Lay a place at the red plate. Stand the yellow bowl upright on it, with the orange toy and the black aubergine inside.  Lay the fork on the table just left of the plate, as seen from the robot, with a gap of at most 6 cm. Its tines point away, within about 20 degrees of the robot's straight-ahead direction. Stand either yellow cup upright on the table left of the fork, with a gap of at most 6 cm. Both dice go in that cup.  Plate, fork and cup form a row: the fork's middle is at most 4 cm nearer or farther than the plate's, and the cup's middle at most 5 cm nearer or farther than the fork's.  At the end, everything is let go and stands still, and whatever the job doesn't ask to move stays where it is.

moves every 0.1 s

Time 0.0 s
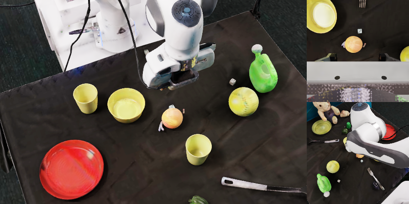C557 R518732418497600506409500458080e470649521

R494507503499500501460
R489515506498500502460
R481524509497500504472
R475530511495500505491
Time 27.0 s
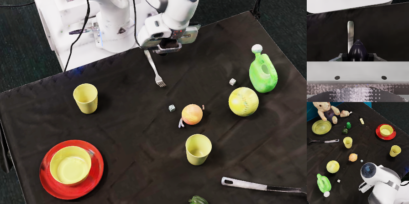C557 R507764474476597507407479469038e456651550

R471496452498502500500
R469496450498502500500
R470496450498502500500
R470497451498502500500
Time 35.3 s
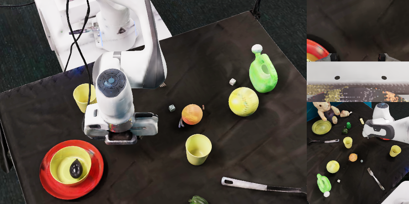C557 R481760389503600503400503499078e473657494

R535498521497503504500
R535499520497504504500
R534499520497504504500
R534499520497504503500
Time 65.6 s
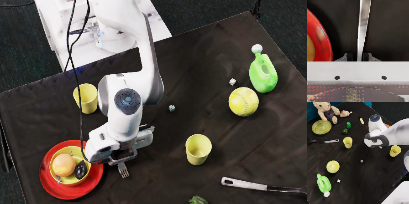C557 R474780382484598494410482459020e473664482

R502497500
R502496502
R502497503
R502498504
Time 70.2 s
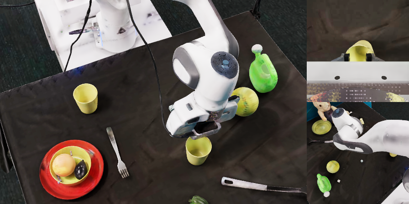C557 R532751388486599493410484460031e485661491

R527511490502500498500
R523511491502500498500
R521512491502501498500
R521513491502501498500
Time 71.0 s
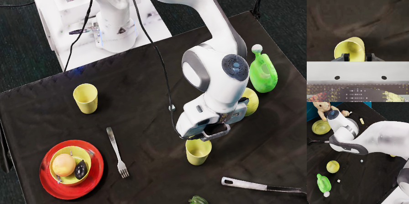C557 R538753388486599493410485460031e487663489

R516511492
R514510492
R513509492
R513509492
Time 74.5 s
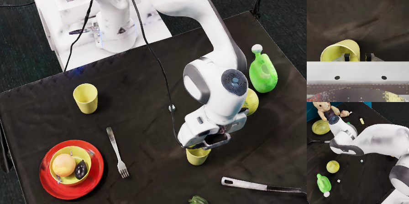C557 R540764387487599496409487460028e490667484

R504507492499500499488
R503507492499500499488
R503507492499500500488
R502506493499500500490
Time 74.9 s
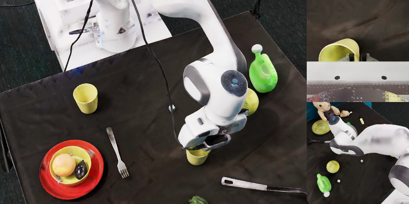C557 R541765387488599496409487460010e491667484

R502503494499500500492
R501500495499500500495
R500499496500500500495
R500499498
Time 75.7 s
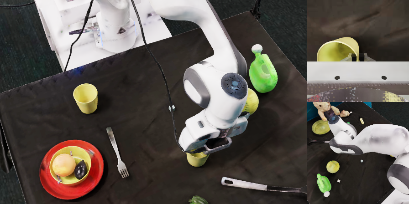C557 R541765384489599494409488460004e491668482

R499464503
R499459505
R498456508
R497466510
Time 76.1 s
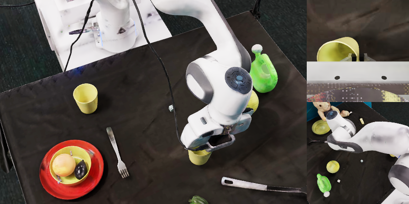C557 R542757382488599494409487460004e490668483

R497477511
R496487511
R497492511
R497493511
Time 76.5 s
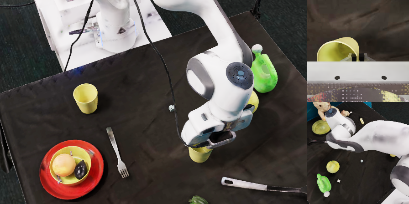C557 R542754383488599494409487460004e490666485

R497493511
R497493510
R497494508
R497496507
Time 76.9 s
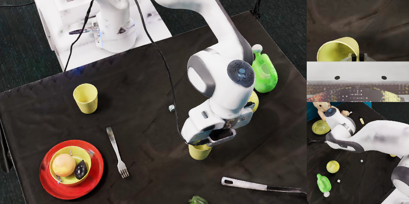C557 R542752384487599495410486460004e490666485

R497499505
R498501503
R499502501
R500502499
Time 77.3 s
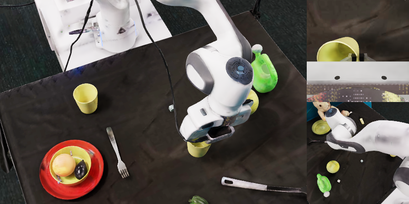C557 R541752386487599495410486460004e489665487

R501501498
R502501498
R502500498
R502500498
R502500498
R502500498
R501501498
R501501498
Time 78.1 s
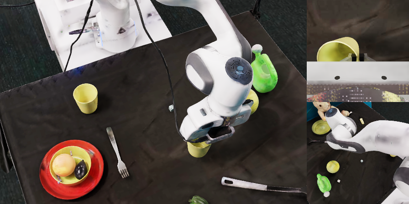C557 R541752385488599495409487460004e489665487

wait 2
R490501502
R480502504
R466503508
R456502513
R450499517
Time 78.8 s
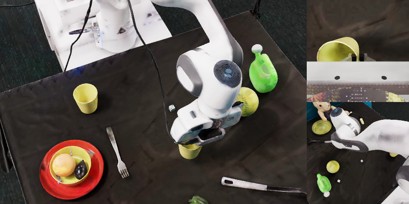C557 R533754385488599495410487459004e486663488

R449497520
R449496521
R450497522
R450498521
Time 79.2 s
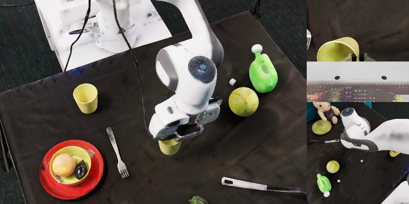C557 R519754389488599495410487459004e481659493

R450499521
R451501520
R454503519
R466502516
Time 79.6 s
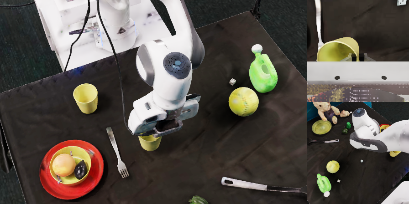C557 R505755393488599495409487460004e477656498

R474507513
R482511511
R485513509
R488511508
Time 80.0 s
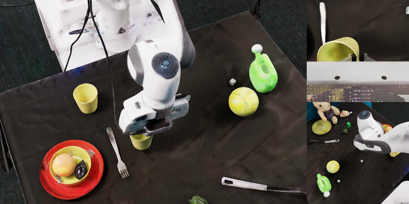C557 R499759395488599495409487460004e475655499

R491510505
R494509503
R496508502
R497509501
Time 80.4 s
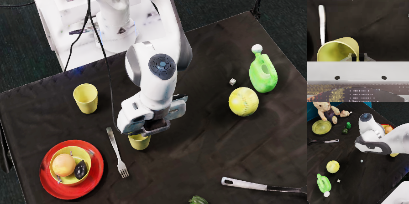C557 R498762396488599495409487460004e475655499

R497510500
R497510499
R498510498
R498510497
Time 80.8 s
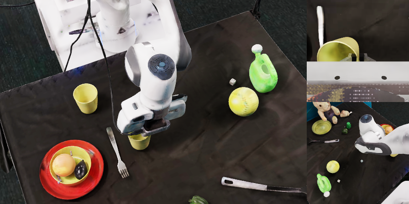C557 R498763397489599495409488460004e475655499

R498509496
R498507496
R498506496
R497505496
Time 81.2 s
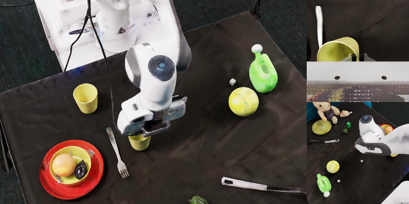C557 R498764397489599495409488459004e475655498

R497504496500501501522
R498504497500501501522
R500503497500500501514
R502502498
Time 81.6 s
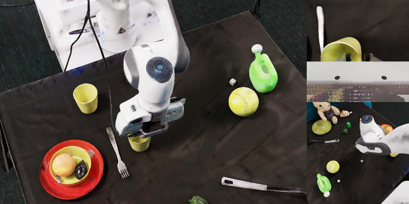C557 R497765397489599495409488460025e475655498

R502500498
R502499498
R501498498
R500499498
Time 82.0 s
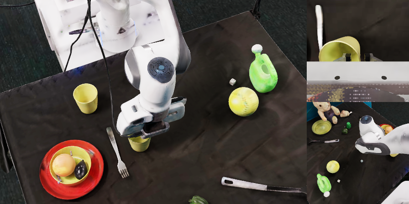C557 R498765396489599495409487460025e475656497

hold
hold
hold
hold
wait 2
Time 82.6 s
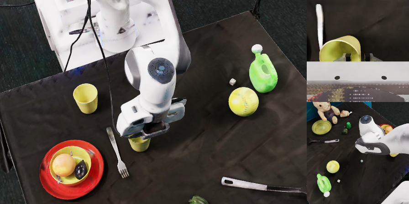C557 R497766396488599495410487459025e476656497

hold
R501488501
R503476502
R512467510499499498500
R521461519498497496500
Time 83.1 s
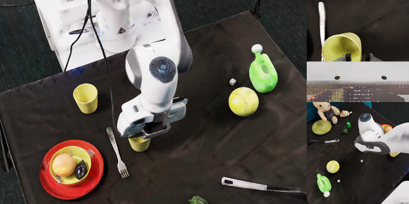C557 R499762395488599494410486459025e476655498

R529469532497495493516
R535479541497494491516
R536492548497493489509
R535500549496492488500
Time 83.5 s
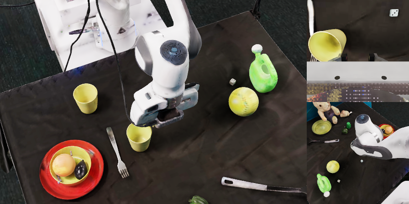C557 R509757401493599490412490454041e475653505

R533505549495492488500
R532505547494492488500
R531504547494492489500
R531503546494491489500
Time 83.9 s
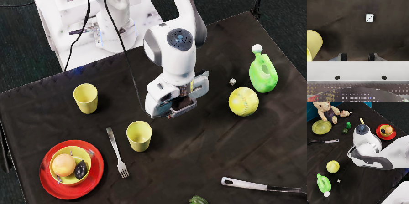C557 R520760411503599486415495448041e476651510

R530502546494491489500
R530501545493491489500
R529501545493492489500
R528502545493492490500
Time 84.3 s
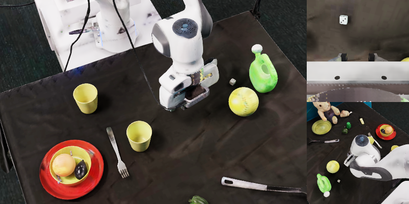C557 R532763421513597481419499441041e476651513

R527502544492492490500
R526502543492492491500
R525501543492493491500
R525501542492493491500
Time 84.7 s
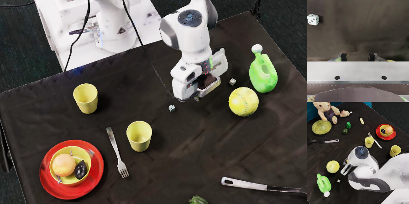C557 R543766431523594476424502435041e478651515

R525501541491493491500
R524503540491493492500
R524504539491493492500
R523506536491494493500
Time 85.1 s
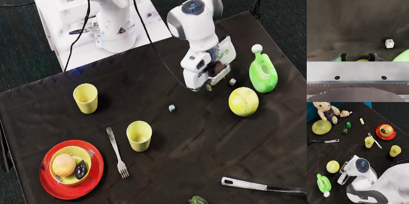C557 R554766442533590471430503429041e480651516

R515506525493495495500
R511508520494496496500
R508508516494497497500
R506507514494498496500
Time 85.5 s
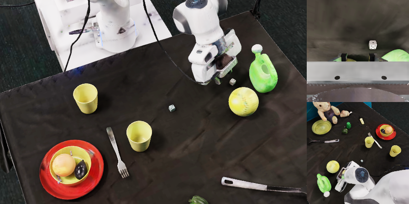C557 R560768449538587468434502425041e484651516

R505507514495498496500
R500506511497499497500
R498505509497500498500
R497502506497500498500
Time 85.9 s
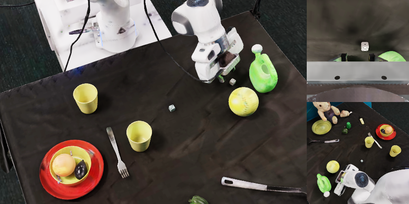C557 R564769452541585467435501424041e486652514

R499501507497500498500
R499502508497500498500
R499502509497500498500
R500503509496500498500
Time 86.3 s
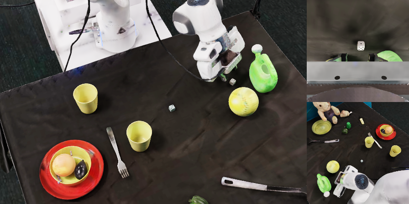C557 R565770454543584466436501423041e487653514

R498503507497500499500
R495502505
R493501503
R492500501
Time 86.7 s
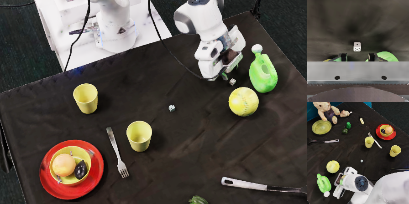C557 R567770455543584466437501422041e488653514

R492500501
R492500501
R493500501
R494500502
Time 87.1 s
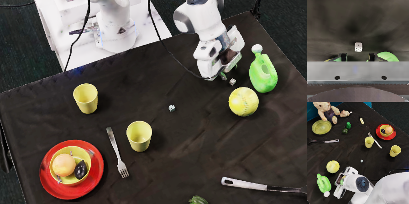C557 R565770455543583465437500423041e488653514

R496500501
R497499500
R499498499
R499498499
R499498499
R499498499
R499498499
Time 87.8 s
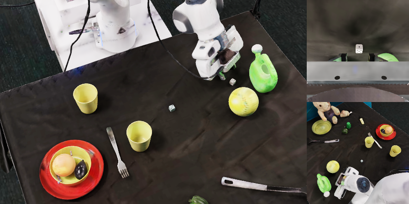C557 R565771455543583464436500423041e488653514

R500498500
R500498500
R500498500
R500498500
R504506497
R509514493
R512520491
R515526488
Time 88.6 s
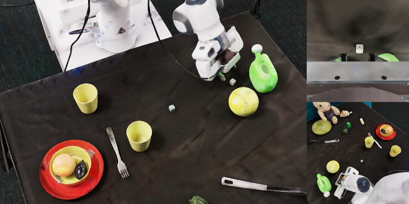C557 R565771455543583464436500423041e489654513

R516527488
R515525488
R513521490
R511516491
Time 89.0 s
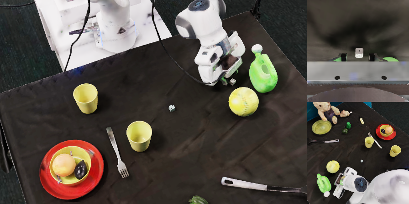C557 R567776453543583464436500423041e493656509

R509513492
R507511493
R506510494
R506510494
R506510495500500500494
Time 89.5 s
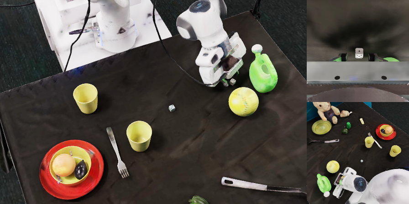C557 R568776453543583464436500423040e494657508

R506510495500500500494
R505509495500500500488
R504508496500500500488
R502505497500500500488
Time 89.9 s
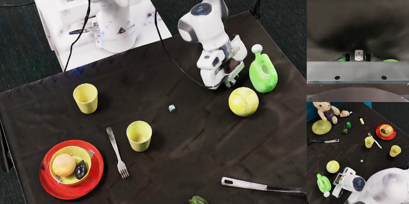C557 R569779452543583464436500423025e496658506

R501501498499499500488
R500498500499499500488
R499497502500499500489
R499497503500500500491
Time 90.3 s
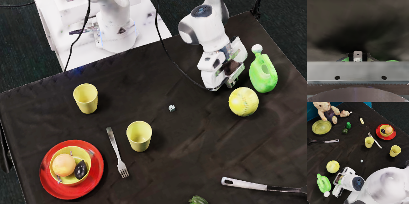C557 R569780451543583464436500423015e497659505

R499497503500500500491
R499497503500500500495
R499497503500500500495
R496492505500500500494
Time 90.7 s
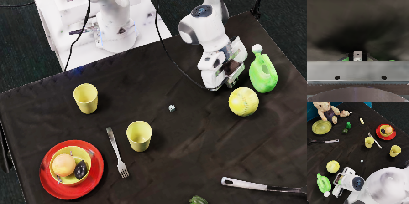C557 R570780451543583464437500423015e497659505

R493486507500500500504
R487476511
R481468515
R477465518
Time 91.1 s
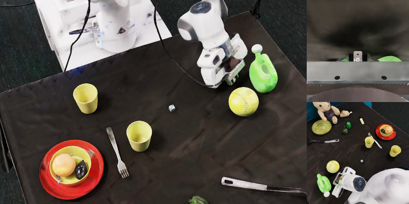C557 R569775452544582463437499422015e494657508

R476464520
R480473517
R484483513502502500500
R488491510503502500500
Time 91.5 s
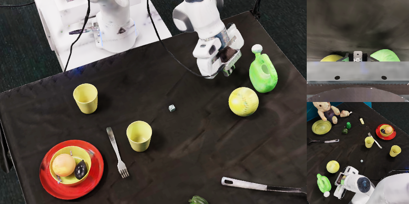C557 R565768455545581463438499422015e487652515

R492497507503502501500
R494499506503502501500
R495499504
R495497503
